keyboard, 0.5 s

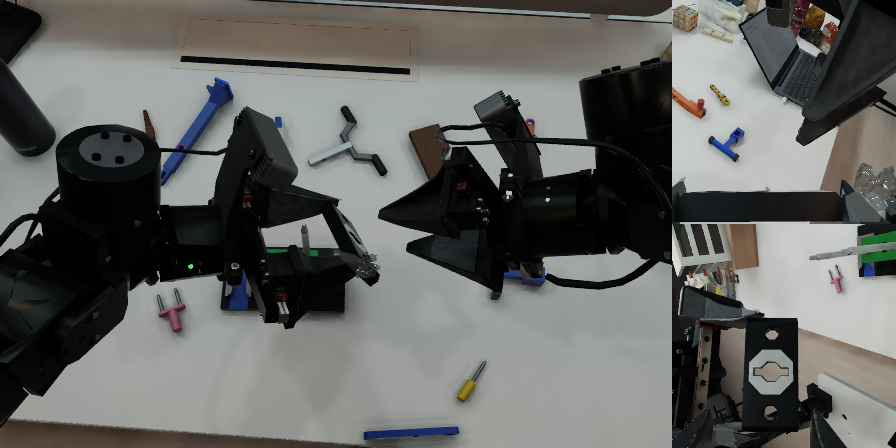R 57 428 193, -82 55 15, 53 84 -16, 49. L 4 447 200, 93 30 21, 32 -38 -87, 76. Camera 765, 0 91 42, 100 0 0

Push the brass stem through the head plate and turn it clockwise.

R> d25 f9 w22 i15 q6 l8 x12 L> a49 f11 w7 i2 q9 j4 x41
